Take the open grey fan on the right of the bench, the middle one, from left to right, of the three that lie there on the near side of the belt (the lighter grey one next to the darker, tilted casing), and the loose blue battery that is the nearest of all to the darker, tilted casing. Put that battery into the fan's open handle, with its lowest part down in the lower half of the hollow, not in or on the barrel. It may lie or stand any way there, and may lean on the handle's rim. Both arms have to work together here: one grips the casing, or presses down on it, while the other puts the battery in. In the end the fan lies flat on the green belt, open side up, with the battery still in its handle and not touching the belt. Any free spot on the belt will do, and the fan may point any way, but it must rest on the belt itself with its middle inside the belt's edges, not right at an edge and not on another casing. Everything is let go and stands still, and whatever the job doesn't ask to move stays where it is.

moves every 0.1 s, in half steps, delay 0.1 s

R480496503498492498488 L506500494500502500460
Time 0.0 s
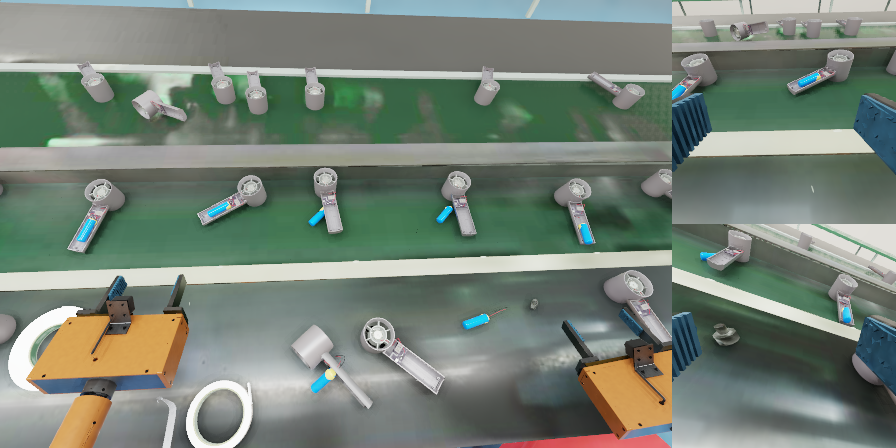C560 R626638280494538592595473518088e656617138 L431632291495535594600502505088e438630146

R458486503498484498489 L511502489498502500460
R436480506496470496500 L519502479498506500460
R419478507494458494500 L526502474498508500464
R417478509495448490500 L534506464494512502476
R419482507493444490500 L543504459494516502488
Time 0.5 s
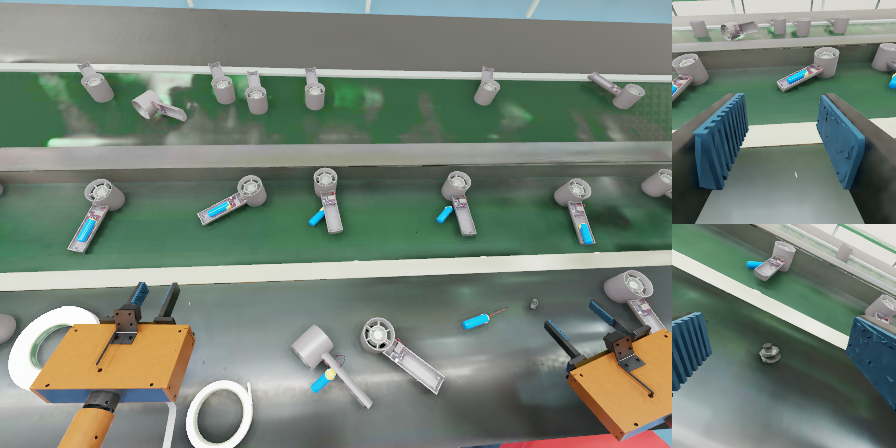C560 R612636282473543586586471542077e671616151 L437632287499536593600502500037e436629142

R429484508493444488500 L549504451492522503500
R433486508495446488500 L556506445490526503500
R437486508495446490500 L557506447490530503500
R437488506493444490500 L555508447490530503500
R443490508493446490500 L553508449490530503500
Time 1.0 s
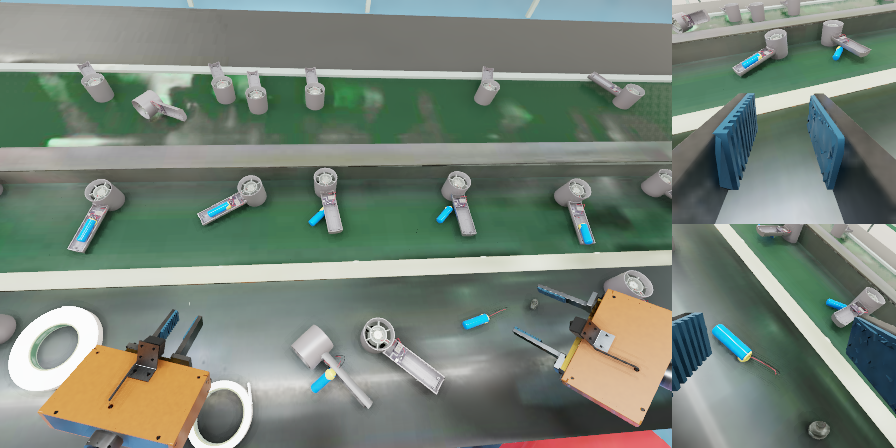C560 R592633282438554558549469581077e694606187 L451632275519543588597505477031e421623136

R439490506493446490500 L551508451490532503500e403466508
R439490506493446492500 L551508453490532505500e403466520
R437488506491446491500 L551510455490530505500
R437490506491446491500 L553510455490530503500
R436490506492446494500 L553510455490530505500
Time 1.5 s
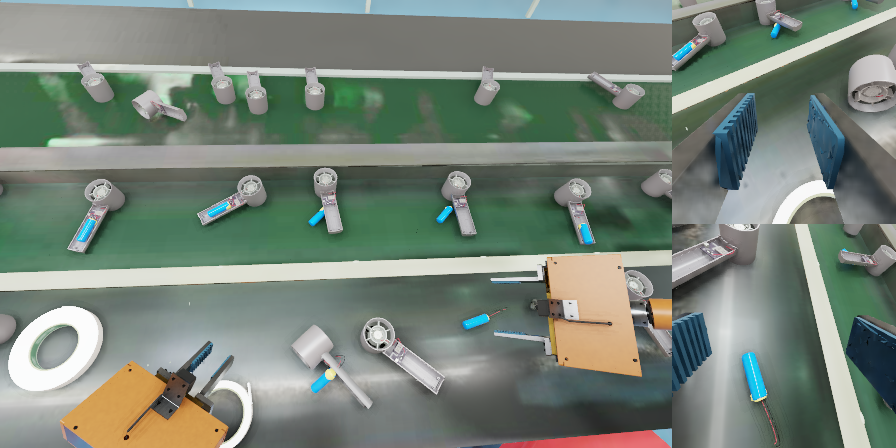C560 R577632283425565516499475597077e687603219 L466635262541552575586504450031e400616139

R436494504493446492500 L557510455490530505500
R434494504493446492500 L559510456490532503500e444480557
R430494504491446491500 L559514458492528503500e456486557
R428496502491446491500 L559516462492524503500
R424496501491446491500 L556518469492520501500
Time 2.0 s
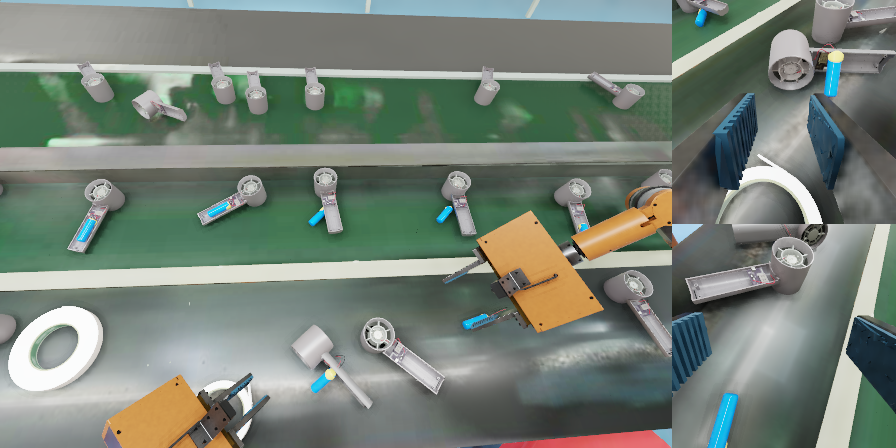C560 R561631284434570473449486585077e661598249 L481638250557560556569503428031e388612152

R422500501491446489500 L549518479496516502500
R416502499493448492500e320458561 L543520489496512502500
R412504497493452492500e303452540 L538522496496508500500
R411510486492462494500 L530520504
R419516487494472496500 L522520507
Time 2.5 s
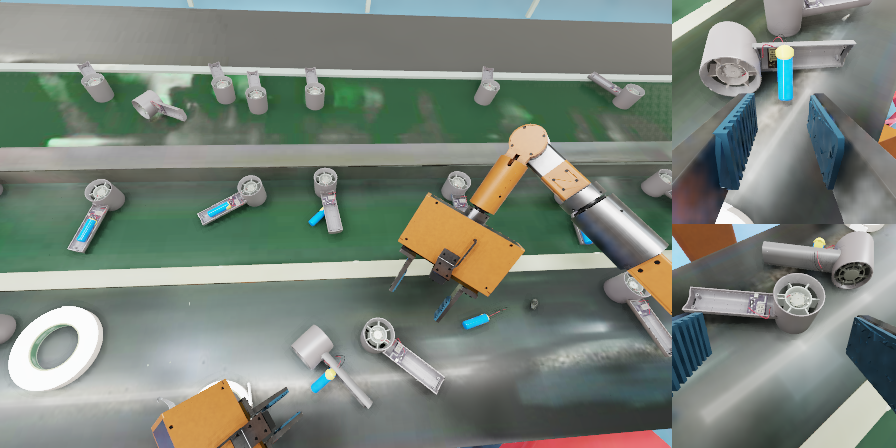C560 R541632284461571441415497553077e620587266 L493643246562563547560501420030e391616160

R449520483496486498500 L513514509
R471518480 L508512506
R489514489e489518487 L504506502
R496508496e491512491
R496500498
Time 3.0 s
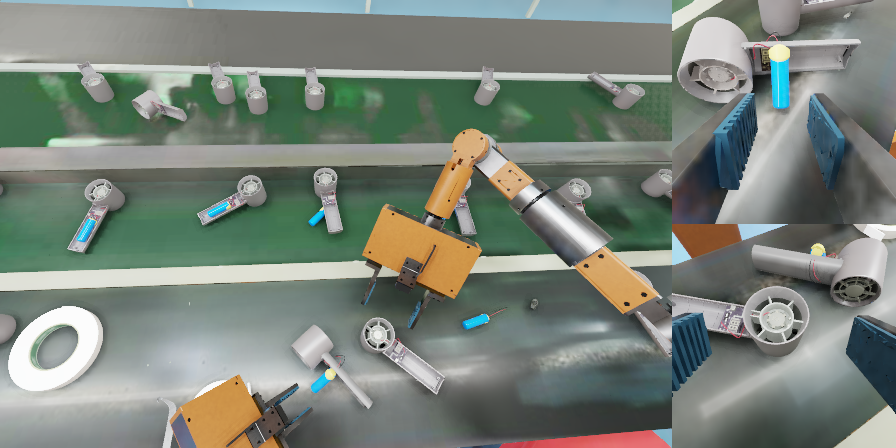C560 R532637280469571437410501544077e602582266 L496645248562563546560500420030e394618161

hold
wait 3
R499510488 L511508509
R497518476 L523516515500496500500
R496528470 L531522522
R492532467500502500500 L537528524500494500500
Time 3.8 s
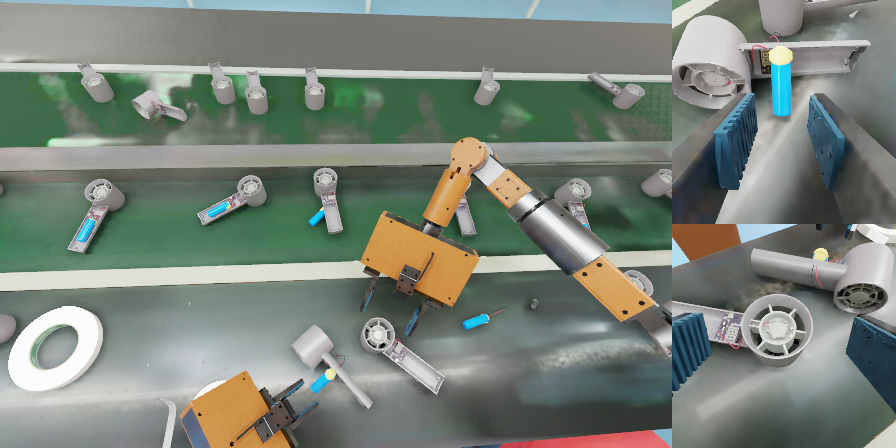C560 R531639277468570436410500544077e603586264 L499648250561563547561501421030e398621162

R492526473 L527522522e546524499
R495518482 L519514511
R495514488e491518483 L513512511
R495512490e489518483 L511512511
R493506490500500502469 L505508508500500500479
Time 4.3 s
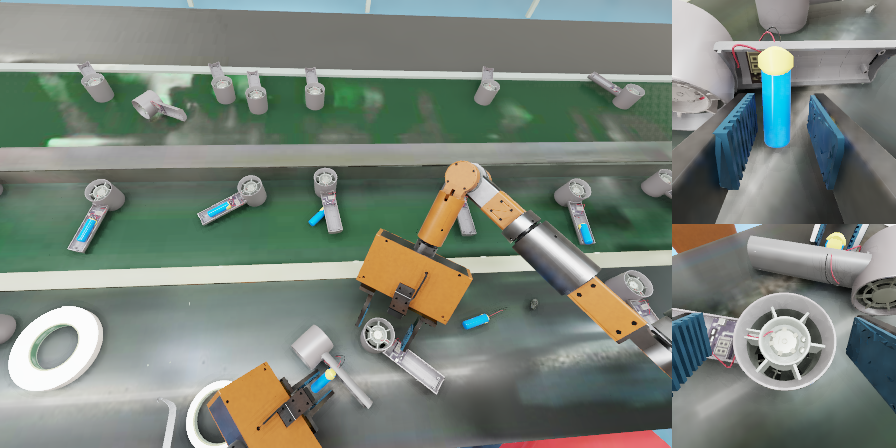C560 R530645272468571437411501546077e605592260 L505653254560563549563501422030e407625163

R496504496500500500469 L500502508500500500479
R500500500500500500478 L498500504500500500488
R500500500500500500491 L498500502500500500495e506502492
R500500500500500500492 L500502500500500500495e506502492
R500500500500500500492 L502500500500500500495
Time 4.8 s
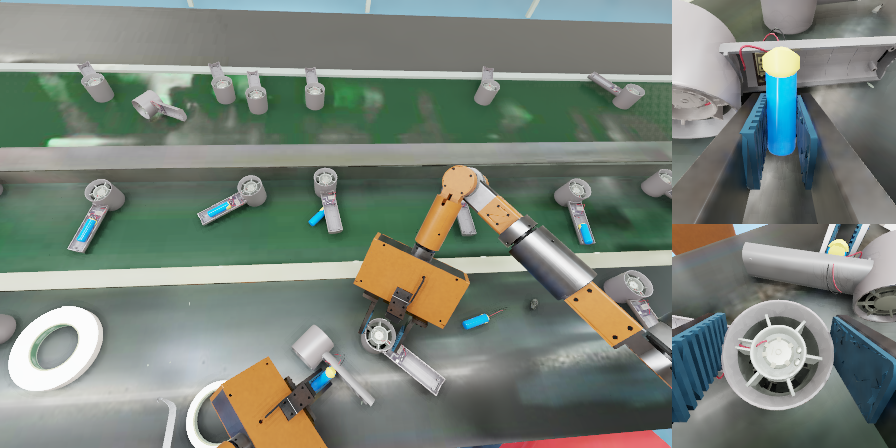C560 R529645271468571437411500545054e604593259 L505653255560563549562501422015e407626164

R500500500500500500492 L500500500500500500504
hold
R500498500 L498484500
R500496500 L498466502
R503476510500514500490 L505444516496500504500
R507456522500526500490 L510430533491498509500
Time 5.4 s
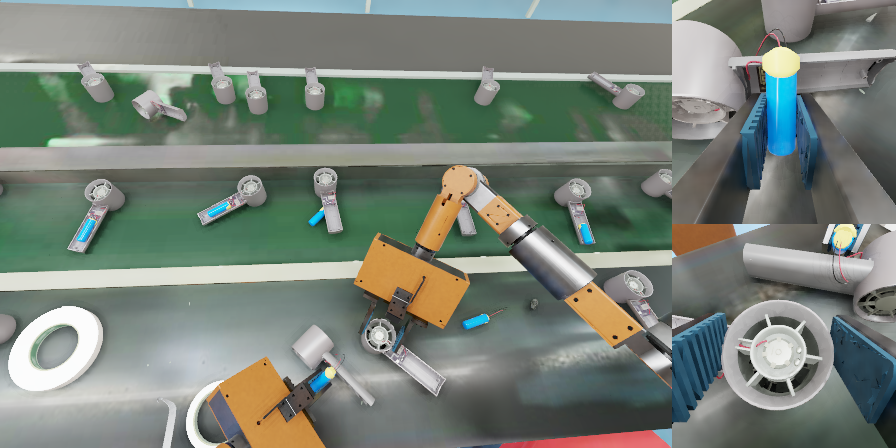C560 R529644271467571437412501547054e605593259 L505649255559565548563500422015e410626168

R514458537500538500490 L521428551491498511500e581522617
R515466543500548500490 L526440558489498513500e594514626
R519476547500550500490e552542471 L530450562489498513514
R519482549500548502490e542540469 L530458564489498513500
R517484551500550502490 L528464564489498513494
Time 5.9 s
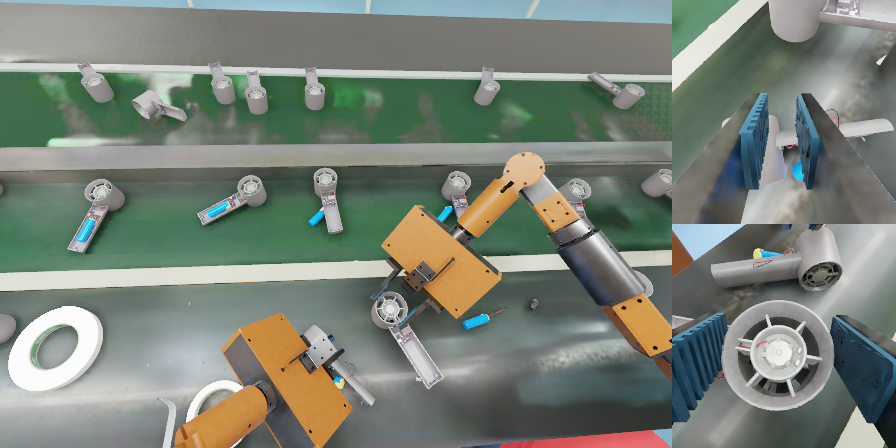C560 R532635282446571455437501577054e619600256 L510636268549577541564500423019e428628197

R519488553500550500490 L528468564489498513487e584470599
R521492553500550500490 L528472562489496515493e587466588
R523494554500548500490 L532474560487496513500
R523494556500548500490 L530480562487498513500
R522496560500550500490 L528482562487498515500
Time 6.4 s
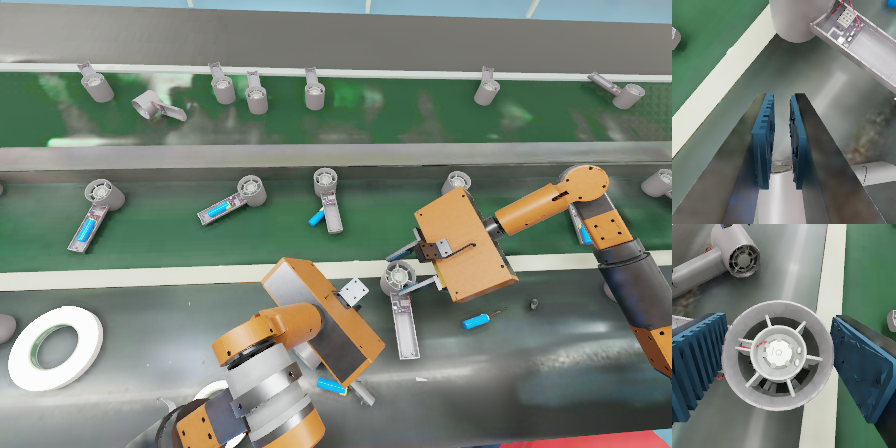C560 R537632297431571485479501598054e629608249 L516630283536588531566500425009e447619223

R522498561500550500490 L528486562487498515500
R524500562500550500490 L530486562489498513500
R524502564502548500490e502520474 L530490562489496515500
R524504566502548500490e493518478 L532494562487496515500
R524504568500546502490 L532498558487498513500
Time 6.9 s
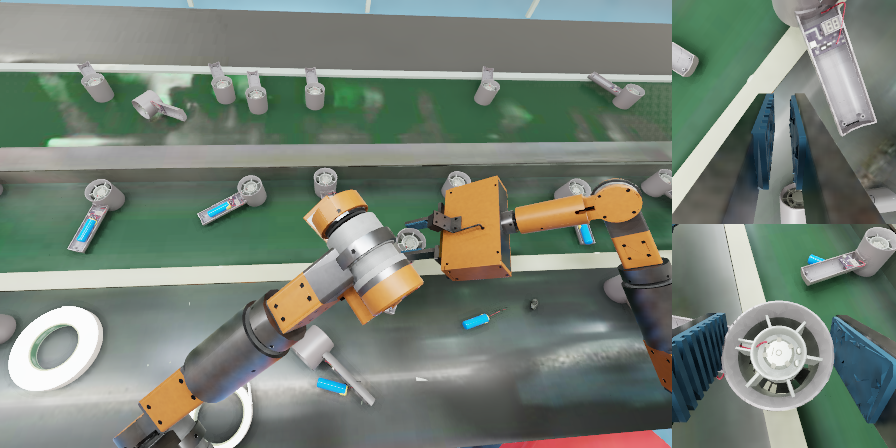C560 R544632315433571519527500596054e633613243 L524628299522595521569500427009e461604240

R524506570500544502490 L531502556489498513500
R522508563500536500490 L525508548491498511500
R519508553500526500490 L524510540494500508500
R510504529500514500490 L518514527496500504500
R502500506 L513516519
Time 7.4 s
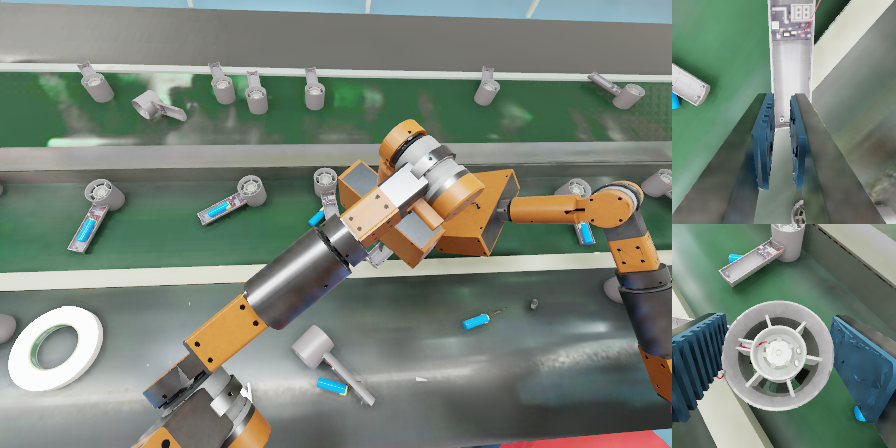C560 R549634331442571540556500583054e631614241 L530631312512598513570501428009e471589250

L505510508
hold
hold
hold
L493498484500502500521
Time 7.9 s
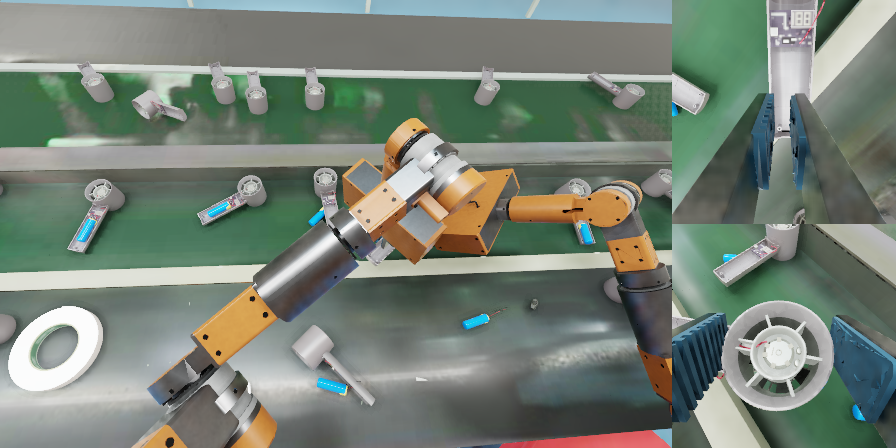C560 R549634331443571540557500582054e630614241 L531633314512599512570501428009e472588250

L484496467500504500521
L470496438500520502513
L457496415500534502500
L452498407498544502500
L450498405498550504500
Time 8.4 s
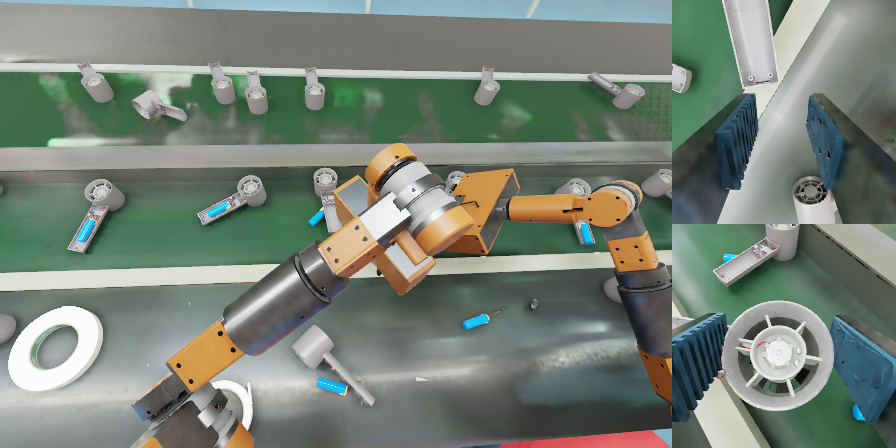C560 R549634331443571540557500582054e630614241 L526630299514599510554501416029e465596246

L452500409500552502500
L455502411500554502500
L453506411500554504500
L454508409500554504500
L454518407498550502500e465542458
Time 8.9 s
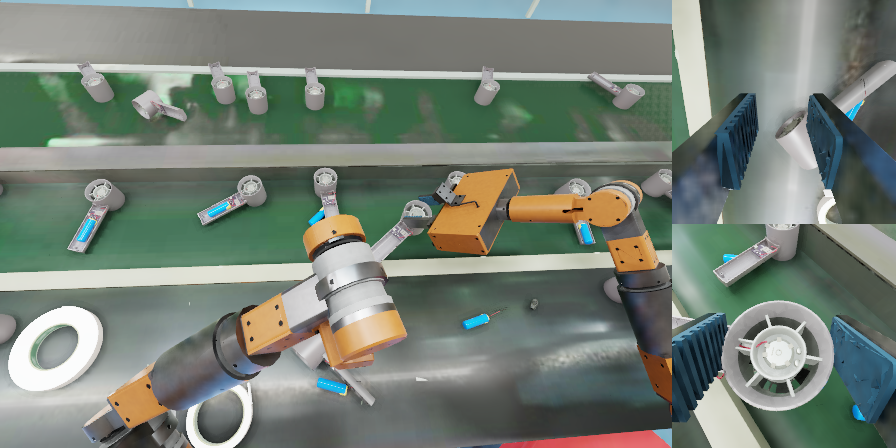C560 R549634331443571540557500582054e630614241 L514630274514599502507501400029e451605241

L454526405498546502500e469550446
L469540422498530502500
L479550445500516502500
L490544471500506500500
L497536488e509530458
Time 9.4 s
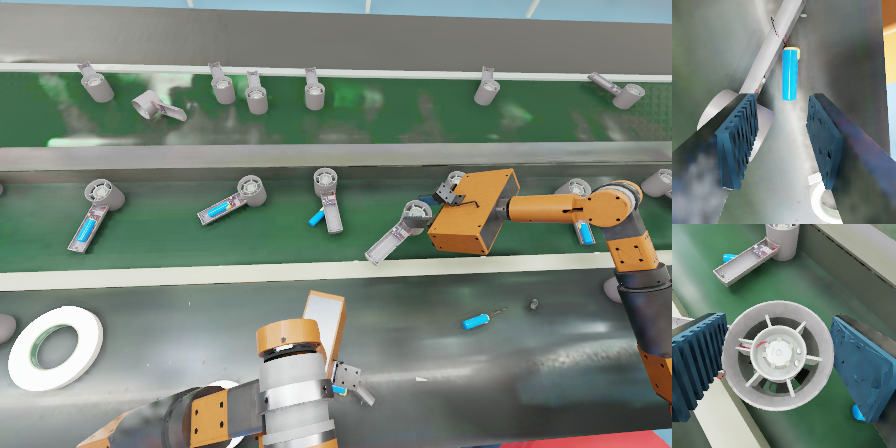C560 R549634331443571540557500582054e630614241 L505639255512599498477500403029e443614230

L500518496e520522469
L504506494
hold
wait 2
L502518496
L504534492500502500500
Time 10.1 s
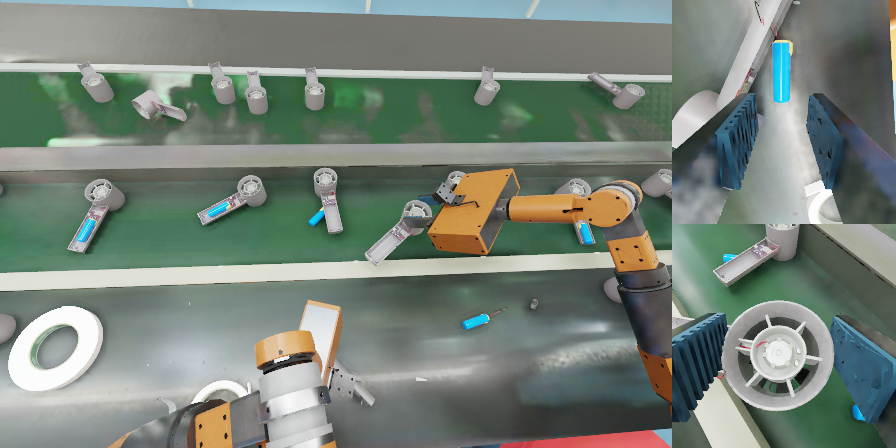C560 R549634331443571540557500582054e630614241 L505643254512599498477500403029e443618225

L504546492
L504552494e511526455
L500542496e521526453
L504530492
L504524496
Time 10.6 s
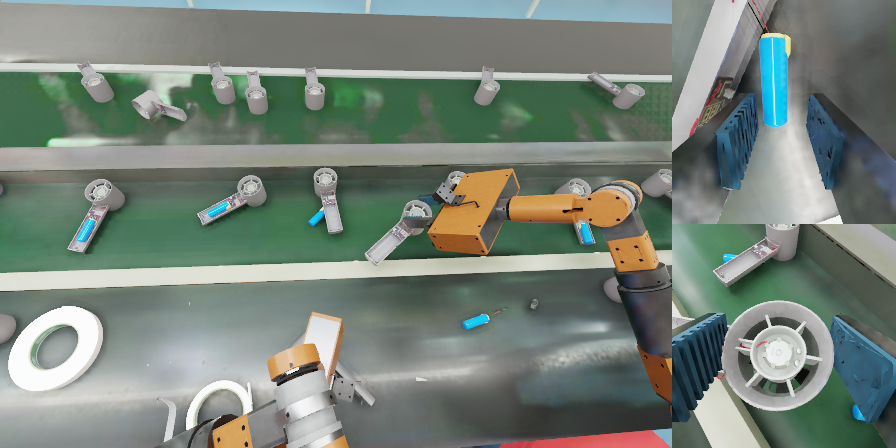C560 R549634331443571540557500582054e630614241 L506654253511599497476500403029e444623217

L502520498
L504512498500502500480e524512475
L506504496500502500480e532512474
L508502493498500500488
L502500498500500500495
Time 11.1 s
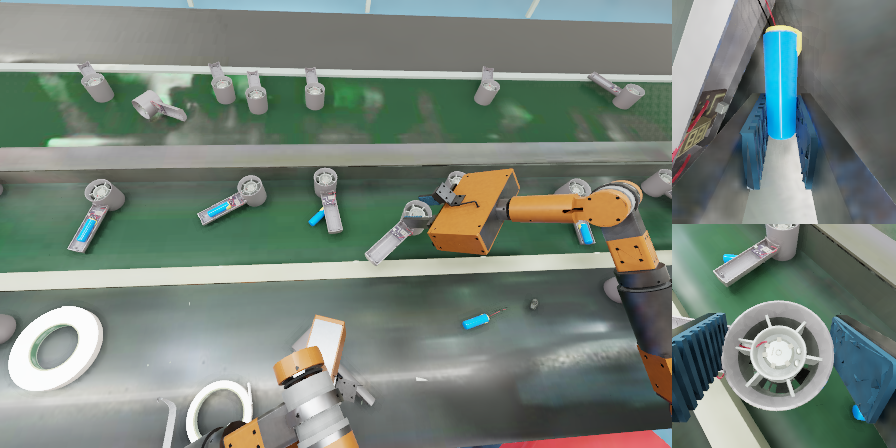C560 R549634331443571540557500582054e630614241 L507657253511599498476501403015e447625213

L500500500500500500495
L500500500500500500495
L504502498500500500514
L510504497500500500505
L508504497500500500490
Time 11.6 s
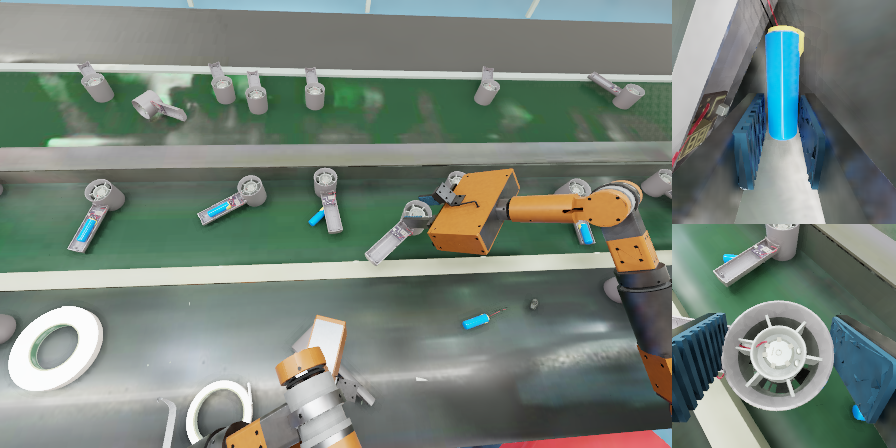C560 R549634331443571540557500582054e630614241 L507657253511599498476501403022e447625212

L504504498500500500486e521508481
L506502494498500498495e525508480
L502498492498500500495
L502500498500498500495
L502500498500500500505
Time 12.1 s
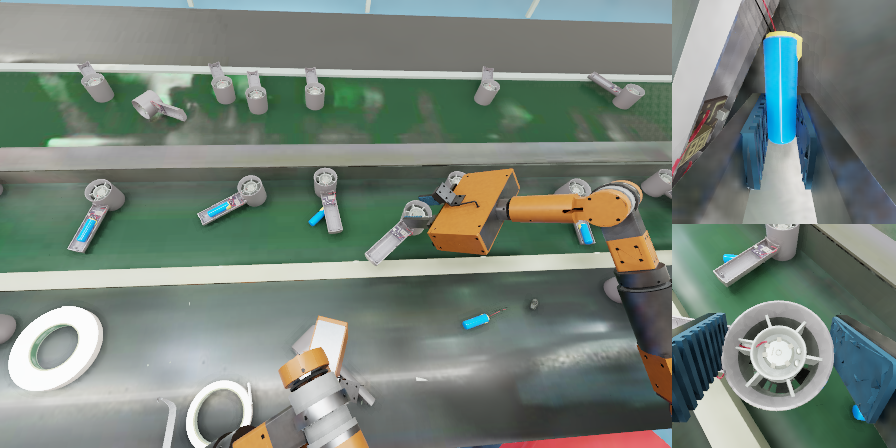C560 R549634331443571540557500582054e630614241 L507657252511599498476501403015e450626210

hold
hold
L498486498
L494470498
L492444503
L492424507e539486524
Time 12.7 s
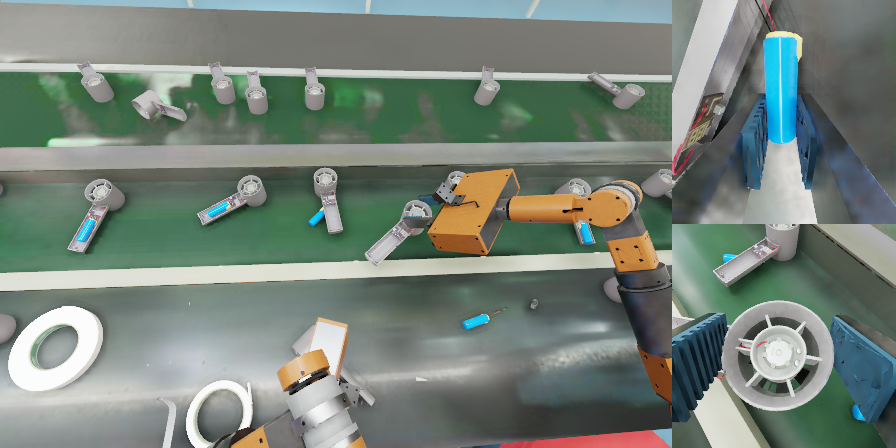C560 R549634331443571540557500582054e630614241 L507653251510599497475500403015e453625212

L502410536500484498500e560472540
L512406559500470496500
L523422580502460496500
L530444590502452496500
L532462590502450496500
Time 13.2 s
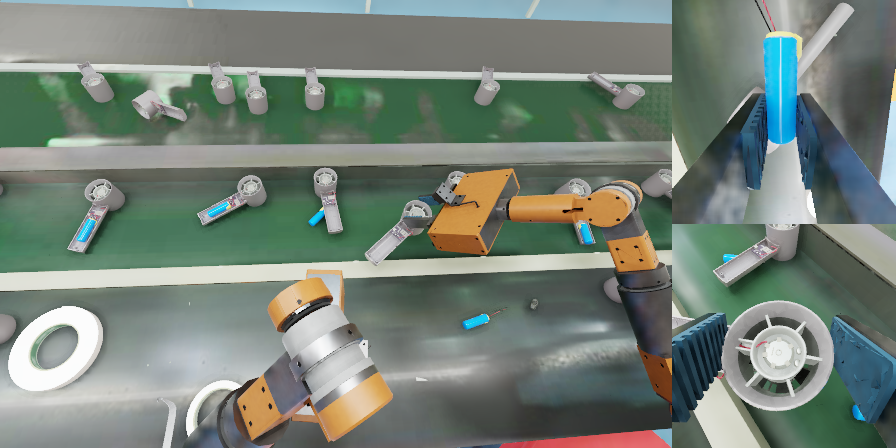C560 R549634331443571540557500582054e630614241 L508632264512599500500500400015e466617223

L533474586502452496500
L535482584500452498500
L535488584500450498500
L539494589502450498500
L542498591500452498500e519454541
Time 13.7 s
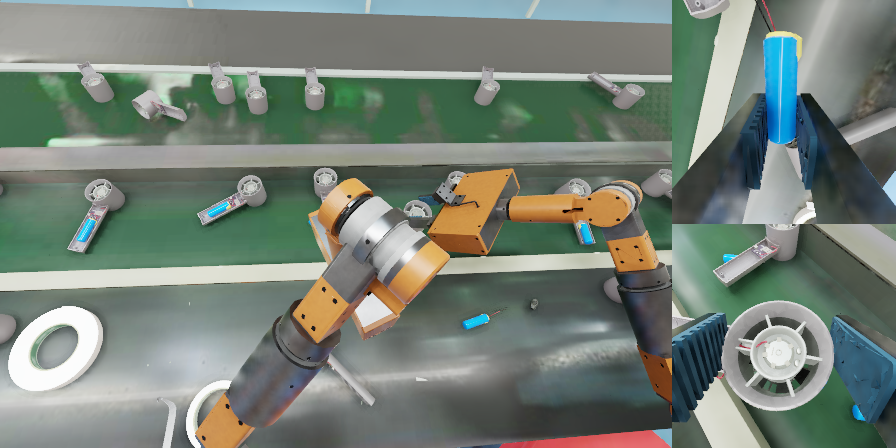C560 R549634331443571540557500582054e630614241 L517628288513599508546501411015e477606232

L543504585500462498500e511452545
L537508582502470498500
L534512564500480498500
L531514548500490500500
L524512532e490472527
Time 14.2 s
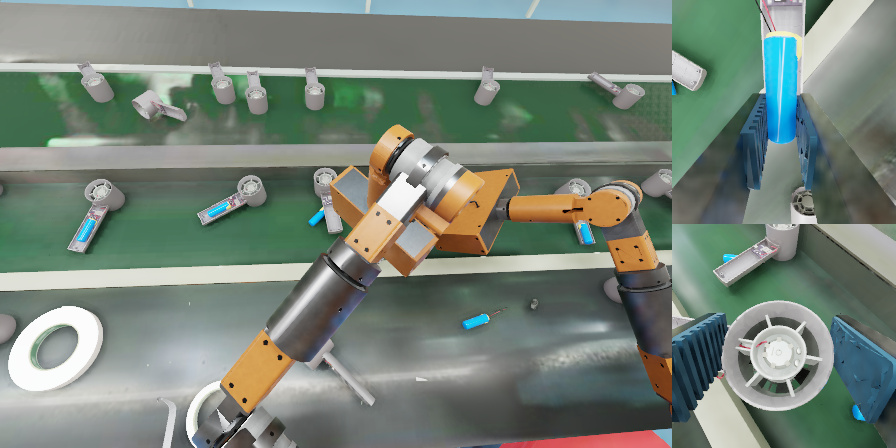C560 R549634331443571540557500582054e630614241 L528630308512599512569500428015e482595241

L517510521e482480525
L503504512
hold
hold
hold
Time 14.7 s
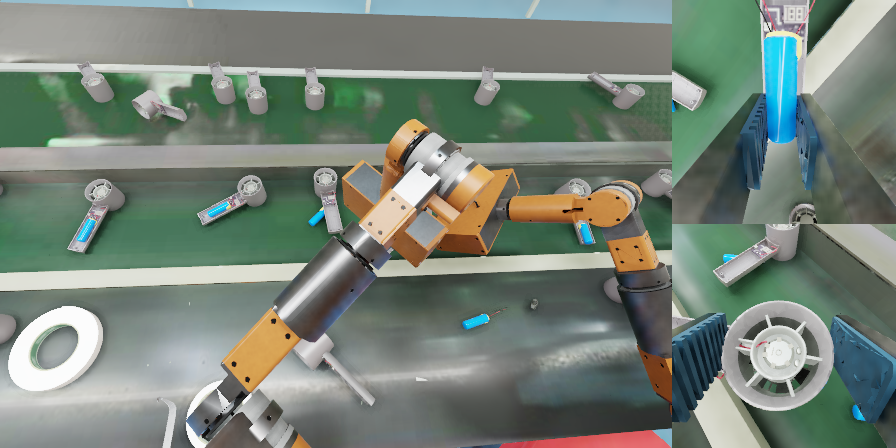C560 R549634331443571540557500582054e630614241 L531632312512598512570500429015e481591244

hold
L500512500
L502526500
L502526498
L500522498e482506505
L500518500e477502509
L496518500
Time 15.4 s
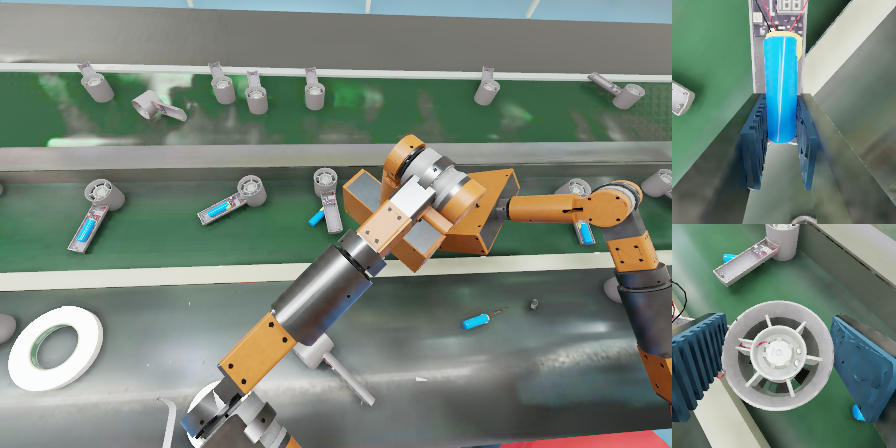C560 R549634331443571540557500582054e630614241 L532637312513598512570500429015e480593244

L498508500500500500516
L500504500500500500516
L500502500500500500510
Le492498505
Le492498505
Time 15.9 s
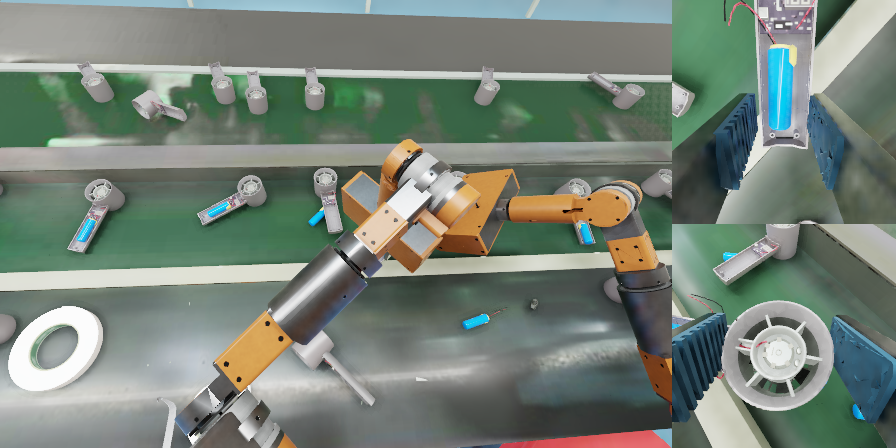C560 R550634331443572540557500582054e630614241 L532638312513598512570500429030e478593244

hold
hold
hold
L496486498
L492470494502500498500
R505502514 L485460485513500489500
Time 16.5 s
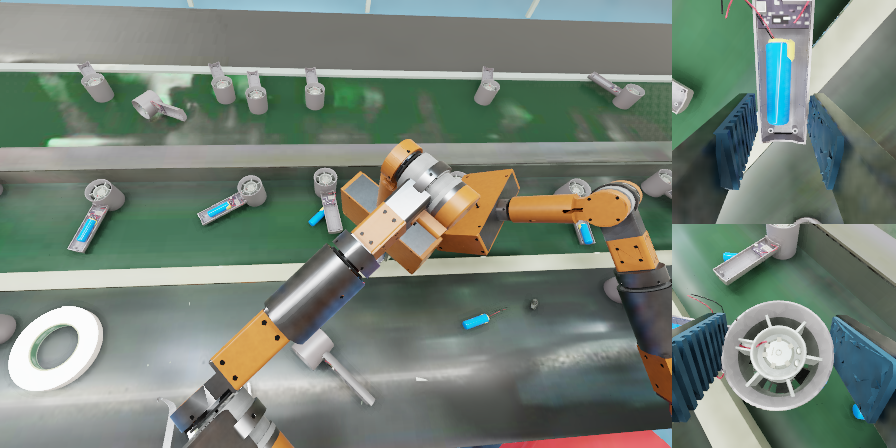C560 R550634331443572540557500582054e630614242 L531636311513598513570500428030e476594244

R508502529502502498490 L475458476521500479500
R513510549504506496490 L468474470521500477500e437574454
R516520563506508494490 L468480468521500477500e437570448
R515538555506508492490 L468486468519500479500
R511552543506508492490 L468492468517500481500
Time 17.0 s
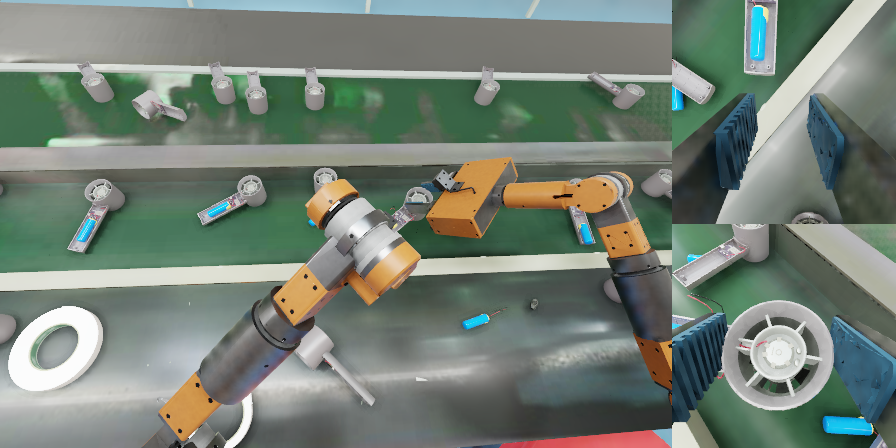C560 R553637343447571546561495579054e629611245 L525627305531590530570500429030e465608235

R504548524504506494490 L474496474511500489500
R501536510 L479500479506500494500
R500526504 L491500489
R502522502 L496502496
R500520500
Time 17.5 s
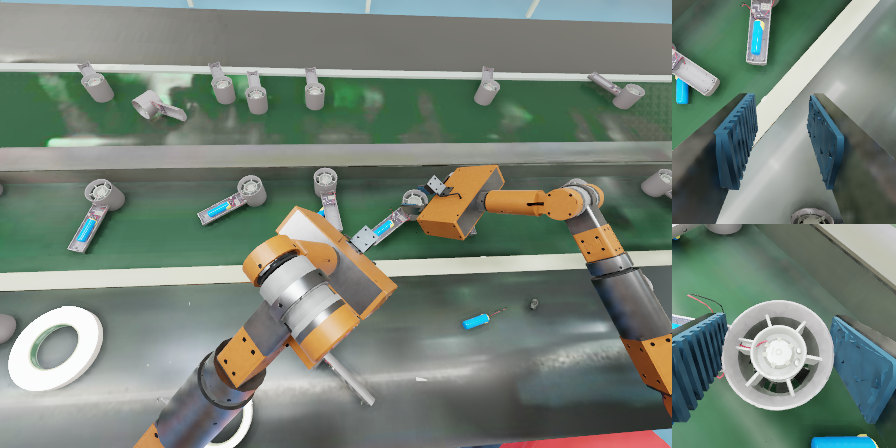C560 R554647348451572549563491577054e627612244 L520625300538585538570500429030e457616227

R500520500
R500512500500500500524
R500504498500500500524
R500500498500500500518
R500502500500500500505
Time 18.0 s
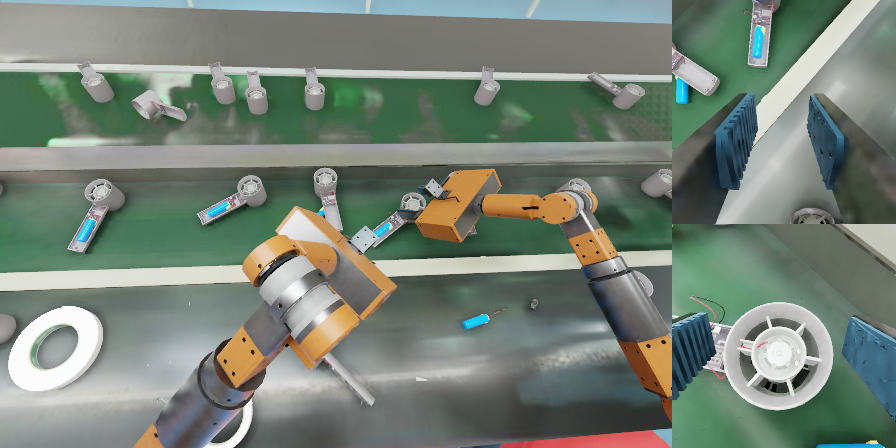C560 R554650348451572549563491577075e627612243 L520625300538585538570500429030e457616227

hold
hold
R504486494
R511470489
R519450479
R530436474
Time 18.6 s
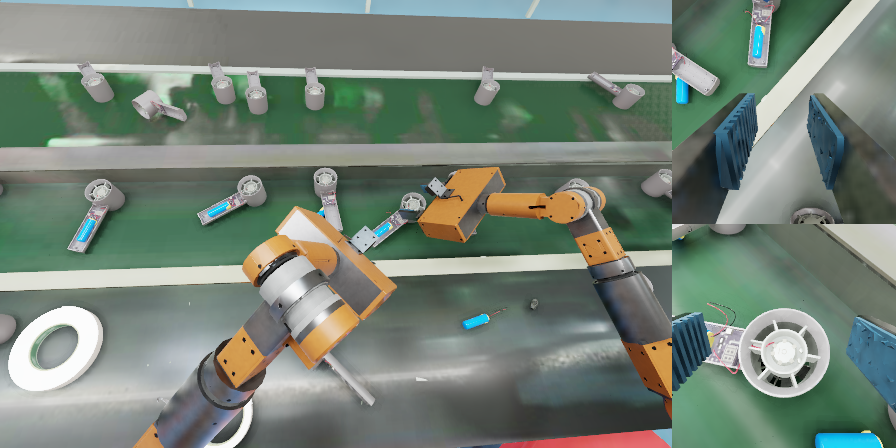C560 R555646346450572549563491577077e629613243 L520625300538585538570500429030e457616227

R530438474
R530446476
R521462481
R515474487
R508488495
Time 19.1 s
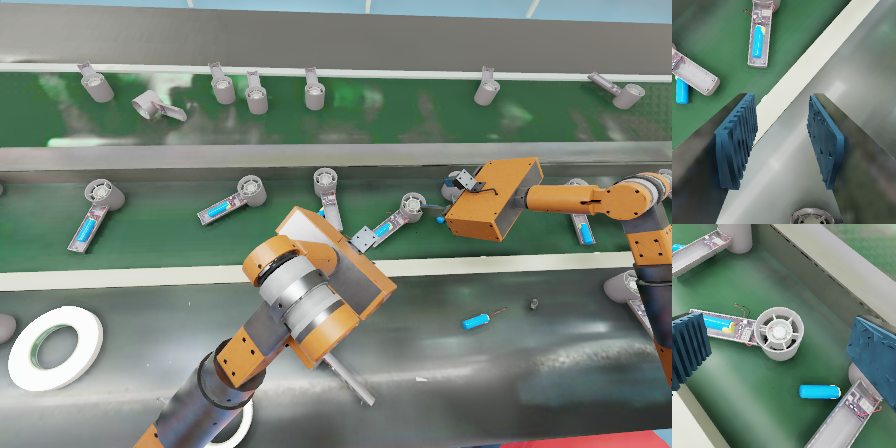C560 R561632340451571549563491577077e635613243 L520625300538585538570500429030e457616227

hold
hold
hold
hold
hold
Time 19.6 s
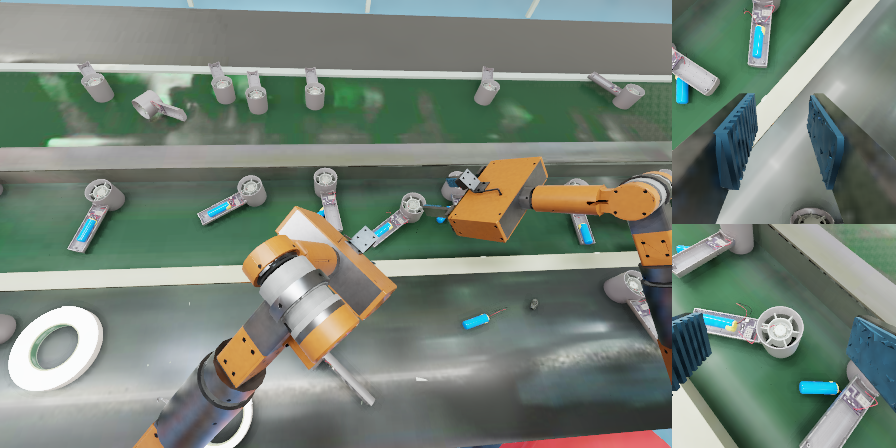C560 R562631339451571549563491577077e636613242 L520625300538585538570500429030e457616227

hold
hold
hold
hold
hold
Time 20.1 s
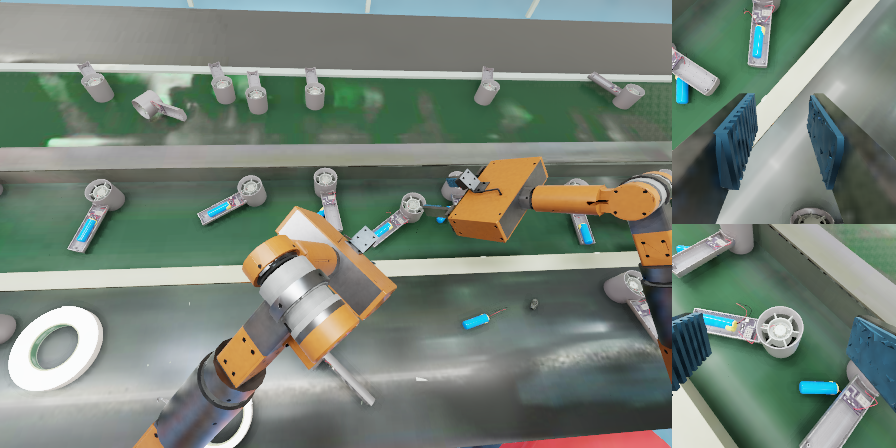C560 R562631339451571549563491577077e636613242 L520625300538585538570500429030e457616227

hold
hold
hold
